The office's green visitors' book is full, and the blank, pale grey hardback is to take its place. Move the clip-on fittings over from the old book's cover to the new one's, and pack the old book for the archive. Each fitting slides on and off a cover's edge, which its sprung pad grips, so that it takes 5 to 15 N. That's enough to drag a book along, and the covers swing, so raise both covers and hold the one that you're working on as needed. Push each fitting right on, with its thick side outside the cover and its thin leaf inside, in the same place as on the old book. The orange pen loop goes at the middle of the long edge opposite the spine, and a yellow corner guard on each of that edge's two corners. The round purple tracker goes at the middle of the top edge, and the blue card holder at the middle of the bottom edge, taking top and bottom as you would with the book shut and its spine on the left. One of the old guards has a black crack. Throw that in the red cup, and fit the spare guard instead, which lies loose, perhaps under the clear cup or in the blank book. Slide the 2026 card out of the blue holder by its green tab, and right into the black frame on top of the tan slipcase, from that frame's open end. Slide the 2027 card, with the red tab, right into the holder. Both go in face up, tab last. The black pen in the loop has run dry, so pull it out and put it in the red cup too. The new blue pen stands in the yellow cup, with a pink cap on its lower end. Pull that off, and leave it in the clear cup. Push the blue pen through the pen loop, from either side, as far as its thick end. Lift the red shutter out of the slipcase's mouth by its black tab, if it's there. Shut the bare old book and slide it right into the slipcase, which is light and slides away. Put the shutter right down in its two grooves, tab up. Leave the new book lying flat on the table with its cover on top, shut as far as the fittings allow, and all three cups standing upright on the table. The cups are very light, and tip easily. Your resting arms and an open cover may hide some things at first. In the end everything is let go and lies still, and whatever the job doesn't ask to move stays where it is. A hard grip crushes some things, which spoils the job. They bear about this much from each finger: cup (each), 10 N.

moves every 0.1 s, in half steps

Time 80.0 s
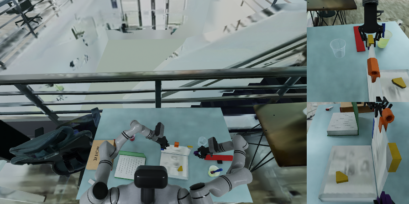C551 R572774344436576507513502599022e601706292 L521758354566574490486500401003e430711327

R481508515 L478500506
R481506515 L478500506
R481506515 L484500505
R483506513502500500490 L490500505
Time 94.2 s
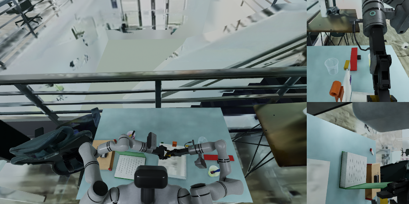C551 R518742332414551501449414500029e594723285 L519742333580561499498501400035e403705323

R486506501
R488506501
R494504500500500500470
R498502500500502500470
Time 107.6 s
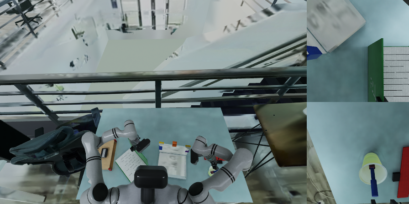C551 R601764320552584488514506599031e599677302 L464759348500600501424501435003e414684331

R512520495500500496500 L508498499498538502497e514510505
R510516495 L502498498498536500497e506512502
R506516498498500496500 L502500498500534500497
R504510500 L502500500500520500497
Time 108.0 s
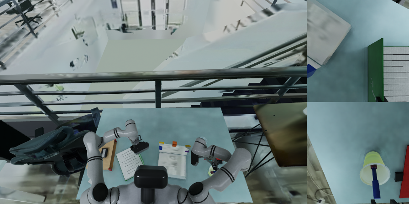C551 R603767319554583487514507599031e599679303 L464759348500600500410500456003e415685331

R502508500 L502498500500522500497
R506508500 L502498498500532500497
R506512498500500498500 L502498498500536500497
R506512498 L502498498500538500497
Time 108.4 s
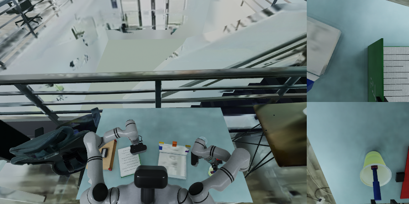C551 R604769319555583487514507599031e599681303 L464759347499600500403499478003e415685331

R504506500 L502498500500536500497
L502498498500536500497
L502500498500526498497
L502502500500516498497
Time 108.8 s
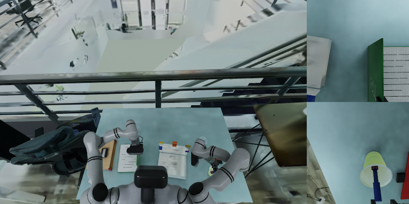C551 R604769319555582486514507599031e599681303 L464759347500600500400500499003e415685331

L500502500500506500497
hold
hold
hold
R510516497500500498500 L500500500500500500531
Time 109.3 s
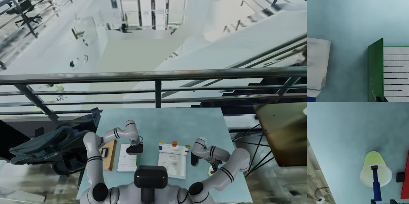C551 R605770319555582487514506599031e599681303 L464759347500600500400500501005e415685331

R522534494 L500500500500500500531
R525542490498498500500 L502500500500500500525
R525542492 L502500500500500500507
R521536492
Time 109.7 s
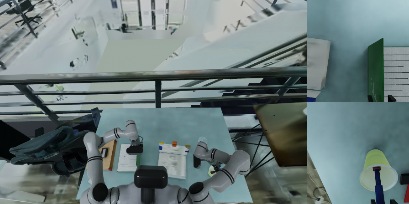C551 R610776318556582487513507599031e600685301 L464759347500600499400500501033e415685331

R518532493
R510520495498500500468
R502508498498500500468
R498502500500500500480
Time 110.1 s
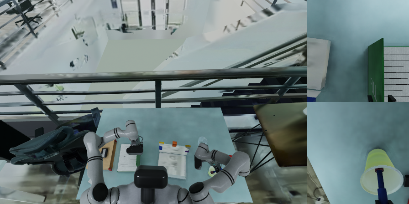C551 R612780317556582486514507599016e601687300 L464759347500600500400500501033e415685331

R498500500500500500484
R498500500500500500484
R498500500500500500484
L476502500
L450504500
L430506501
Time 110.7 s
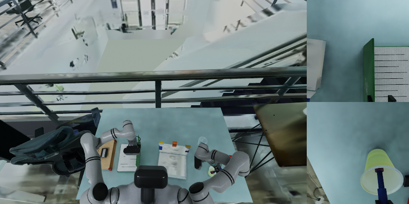C551 R612780317556582486514507599016e601687300 L460759347500600500400500502033e412685330

L428506501
L428514501
L428520499
R508476499 L430528499
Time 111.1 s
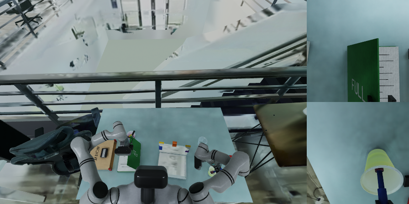C551 R612780317556582486514508599016e601686300 L445763347500600500400500502033e399687324

R514452499 L432532501
R526432502 L438538501
R530428502 L444542498
R522450502 L462530497
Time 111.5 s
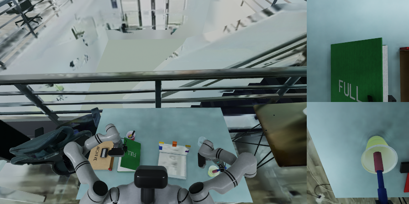C551 R616768317556582486513508599016e603676296 L434770347500600500400500501033e391690318

R522452502 L466532497e480526479
R524440502 L464542499e478532476
R522450502 L472536496
R496454504503502508490 L474542496
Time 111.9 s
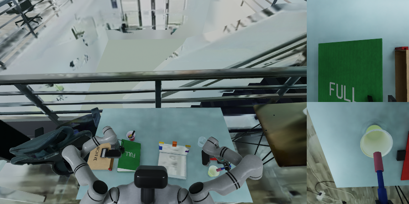C551 R619760317556582486514508599016e603670292 L429776348500600500400500501033e388694315

R471446508503500520490 L472556498
R455452513506500522490 L467568494
R445468512506500524490e500480480 L475568494
R435480513504498526490e501490484 L486560495
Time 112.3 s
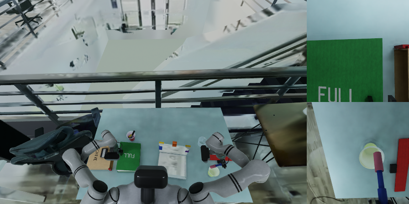C551 R608751320540591489510507599016e603662287 L423789348500600500400500501033e386700312

R440482504502502524490 L492550495
R438480507504500524490 L496536496
R437478513506498524490 L496526494
R437482513504500524490 L498514496
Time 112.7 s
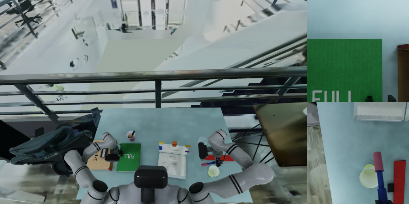C551 R596748321526596491509507599016e602659285 L422795348500600500400500501033e387704311

R437482513504500526490 L500506496
R435482515504498524490 L500502498
R437484513504500522490
R435486513504498524490 L498472498
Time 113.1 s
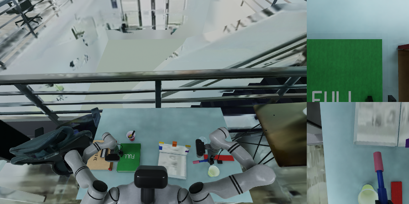C551 R581744324507600494507506600016e602659284 L422795347500600499400500501033e387704311

R435486515504498524490 L498442496
R463492509501500512490e504512506 L498452504
R467494509503500510490e505514508 L508454501498492498500
R461494509503500512490 L522442496494484494500
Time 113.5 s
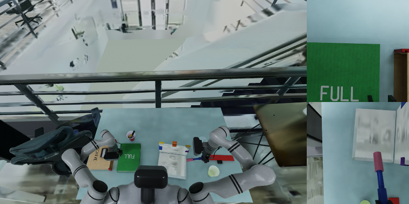C551 R572743326497600496506505600016e602660285 L424785346501600497400501497033e386699312

R456494507501500514490 L526432500495484492500
R447494512501498516490 L532442498491478491500
R435492517503498520490 L542448495487470487500
R431490517504498522490 L552454494487466485500e515500515
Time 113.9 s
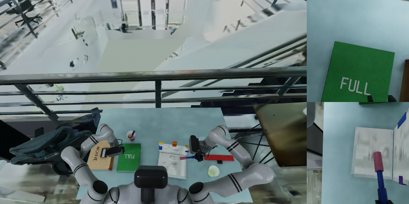C551 R561741328485599497504504600016e603662288 L431773346510599492403508477033e387695315

R433490517503500520490 L552458492487468485500e515504513
R431492517503500518490 L553460490485468485500
R429494517503498518490 L554458492485468485500
R453496512503496512490 L554458492487468485500
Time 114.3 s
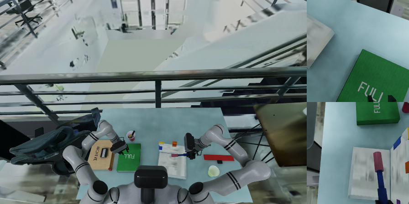C551 R548740331473596498504503600016e602665291 L442765344523596485413514453033e390695317

R475498508503498508490 L552458492487468485500
R463496511503500510490 L552458492485468485500
R443494514501500516490 L552458494485466485500
R437494515501498518490 L552458492487468485500
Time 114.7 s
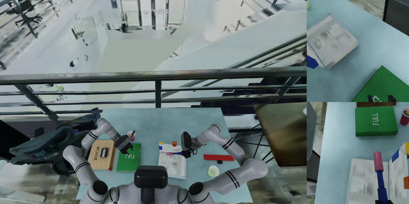C551 R540739333465594499503502600016e602668294 L453757343537591483429516431033e390694317

R443496514503498516490 L552460492487468485500
R449496512503498512490 L550460492487468485500
R455496509501498510490e496524520 L548460494487468485500
R461496509501498510490e495524518 L548458492487466485500
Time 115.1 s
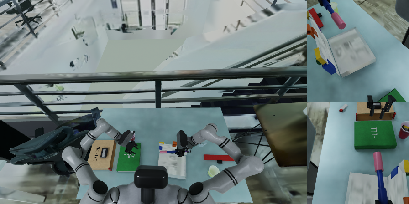C551 R530739335458591500502501600016e601672298 L463749341551585485450514414033e389695316

R465496509503500510490 L548460492487466487500
R471496510503500508490 L550460492487468487500e495514492
R475498508503498508490 L548460494487468485500e495516492
R486498505 L530478496493482490500
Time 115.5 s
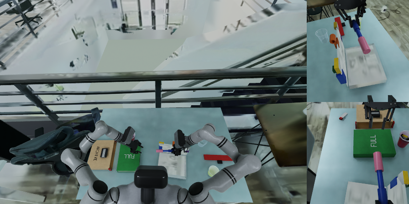C551 R524738337453588501501500600016e600674300 L473741340561579490472509404033e388697315

R490500503 L524480494493484492500
R490498505500500502490 L530476496491480491500
R488498505 L530474496493482490500
R492500505 L516486497498488494500
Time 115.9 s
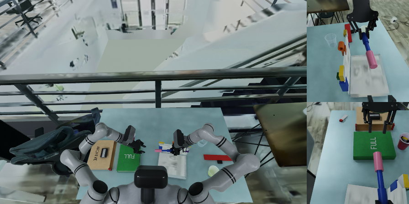C551 R522738337452588500501500600016e600675301 L479737339566575493485505401033e387697314

R494500502500500502490 L512488497498490496500
R496498502 L512488499496490496500
R496498504 L512488501498492496500
R496498502502502502490 L512488499498492496500
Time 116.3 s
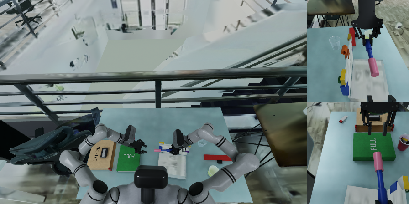C551 R521738337451587501501500600016e599675301 L481735339569573496492502400033e387697313

R496500502 L510490499498492496500
R498500502 L508490499498492498500
R496500504500500502490 L508490499498492498500
R498500502 L506492500
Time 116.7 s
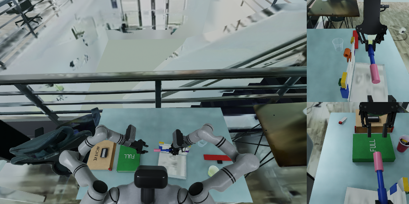C551 R520738338450587501501499600016e599675301 L483733338570571498497500400033e387697313

R500500502 L502496502
hold
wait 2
L522498500
L540498499500498502500
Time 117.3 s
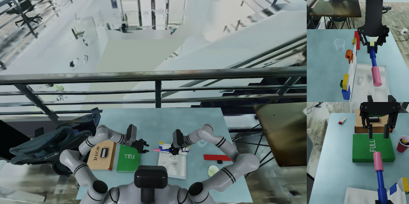C551 R521738338450587501501500600016e600675301 L486732339570571499499500400033e388696314

L534500493
L528504496
L528510496500502502500
L528510494
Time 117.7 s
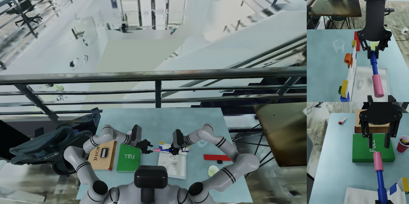C551 R521738338450586501501500600016e600675301 L491733339569572499499500400033e391696318

L522508496
L514506497
L512506497
L512510497
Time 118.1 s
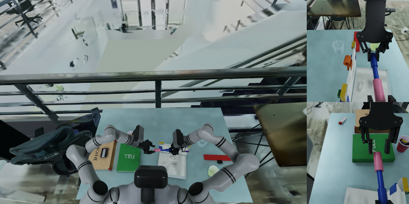C551 R521738338450586501501500600016e600675301 L494735339569572499498500400033e394696319

L512512497
L512512497
L510510495
L506506496500500500467
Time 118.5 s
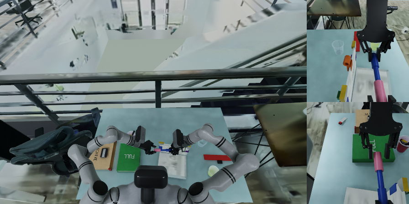C551 R521738338450586501501500600016e600675301 L496736339569572499498500400027e395698320

L502504496500500500467
L502502498500500500478
L500502498500500500482
L500502498500500500482
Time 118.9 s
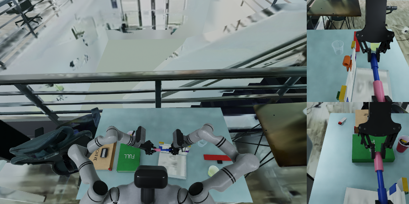C551 R521738338450586501501499600016e600675301 L496736338569572499498501400018e395698320

L500502498500500500482
hold
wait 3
R508500499
R518500501
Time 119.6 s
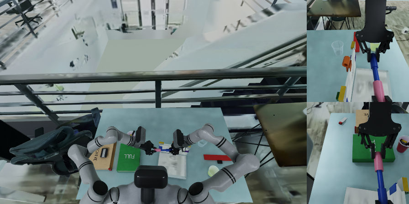C551 R521738338449586501501499600016e600676300 L497736338570572499498501400018e395698320

R538500499
R552502500
R562504499
R564504499
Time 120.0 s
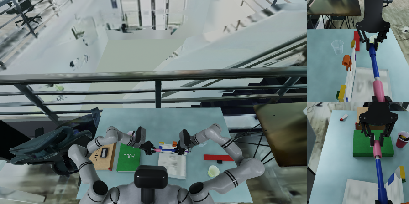C551 R531738338449586501500499600016e603676295 L496737338569572499498501400018e395698320

R563506507498506498490
R565510515498508498490
R564510521500508498490
R562512523498510498490
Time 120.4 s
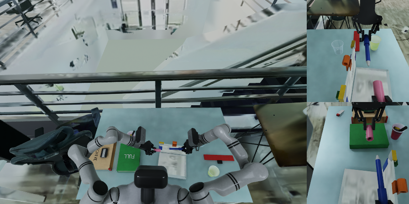C551 R543739341450587503504500600016e605676291 L496737338569572499498500400018e395698320

R562512525498510496490
R562514523498510496490
R562514523498508496490
R558514522498508498490e499518508
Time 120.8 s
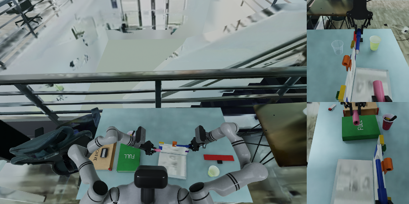C551 R556742346452588505510500599016e605677291 L496737338569572499498500400018e395698320

R535508515e498514506
R521516512498504500490
R521524514
R521524516500504498490
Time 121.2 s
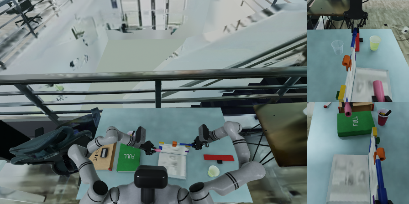C551 R561744349452588505512501599016e605680293 L496737338569572499498500400018e395698320

R513518511
R507516510
R502518506
R500516506
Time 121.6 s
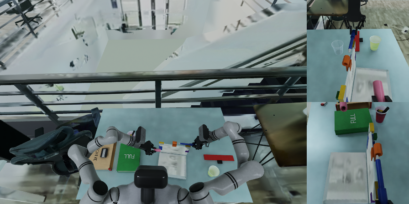C551 R562748350453588506514501599016e604682294 L496737338569572499498500400018e395698320

R500516506
R501516508
R501516508
R500510506
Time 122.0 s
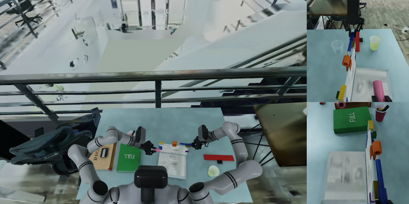C551 R562751351453588506514501599016e604683295 L496737338569572499498500400018e395698320

R500506502
hold
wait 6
R492498503
R484498503500500502490
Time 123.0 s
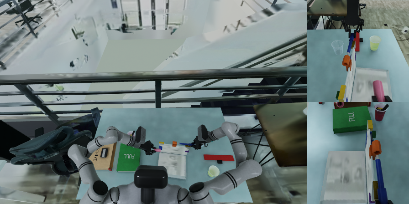C551 R562751352453588506514501599016e604683295 L496737338569572499498500400018e395698320

R480498503
R480500503
R478500504
R478500504
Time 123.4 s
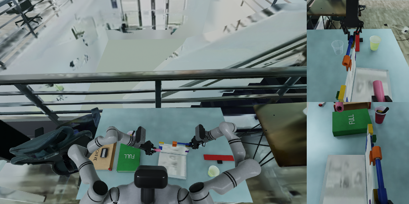C551 R558751352452588506514501599016e603684296 L496737338569572499498500400018e395698320

R472500504
R468500504
R464500505
R466500505
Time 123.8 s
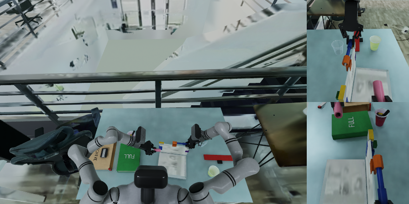C551 R551751353452588506514501599016e602684298 L496737338569572499498500400018e395698320

R464500505
R468502504500500502490
R478500504
R484500503
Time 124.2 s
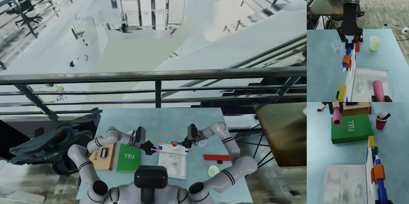C551 R546751354452587506514501599016e601685299 L496737338569572499498500400018e395698320

R484502503500498502490
R482502501
R484500501500500502490
R490500501
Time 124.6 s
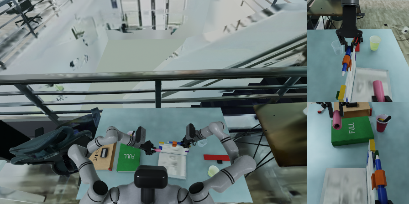C551 R543752354450587506514502599016e601686301 L496737338569572499498500400018e395698320

R490500503
R488500503
R490500501
R496500500
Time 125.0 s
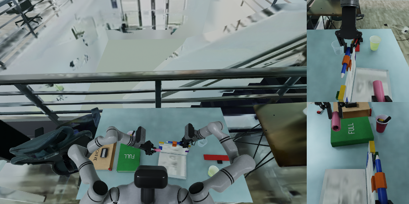C551 R541752355451587506514501599016e600686301 L496737338569572499498500400018e395698320

R496500498
hold
hold
hold
hold
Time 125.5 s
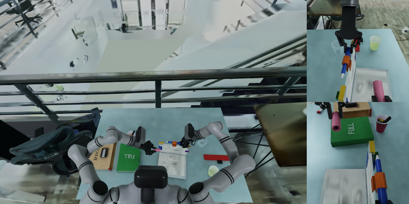C551 R541752355451587506514501599016e600686301 L496737338569572499498500400018e395698320

R494500474
R492502450
R495506434
R497508432498500500490
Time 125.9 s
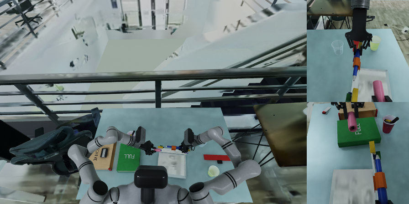C551 R539753345450587505513502599016e604685294 L496737338569572499498500400018e395698320

R495516430496500500490
R495520434496502500490
R495526438496502500490
R498528442496502500490
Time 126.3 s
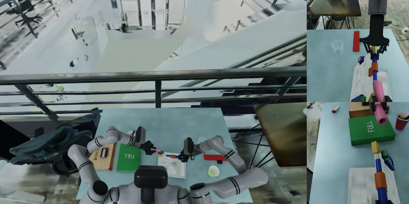C551 R537757331450586502513505599016e607685285 L496737338569572499498500400018e395698320

R496534444494502500490
R496540446494502500490e506526467
R496546446492500501490e504532472
R496548450490500501490
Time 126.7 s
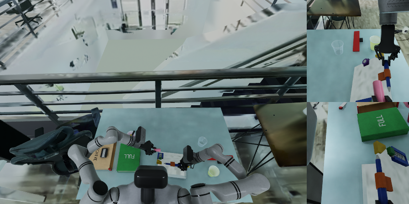C551 R536765319449586498514511598016e609690279 L496737338569572499498500400018e395698320

R497554454490500501490
R497558460490500501490
R497560464488500501490 L500510502500500496490
R496560468488502501490 L500518506499500492490
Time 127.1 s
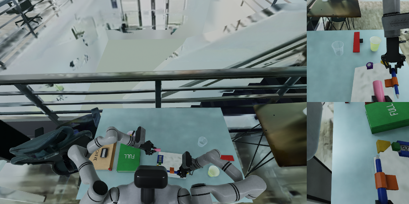C551 R535777311448585490513519597016e608697277 L496737339571571499498501400018e394700319

R496564474488502501490 L501534508497500486490
R498566478488500503490 L503546510497500480490
R499554486490500503490 L501552508497498480490
R499542488490500501490 L502550506497498480490
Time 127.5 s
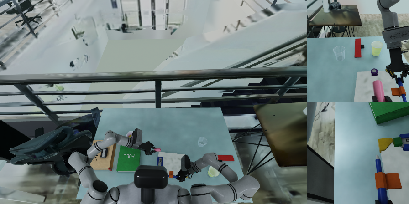C551 R534788307447583484514527595016e606704277 L497744341578563499498502400018e392710313

R500530494492500501490 L502544506497498480490
R500522498 L502540504495498482490
R500512498498500500509 L504534502495500484490
L504532502497500486490
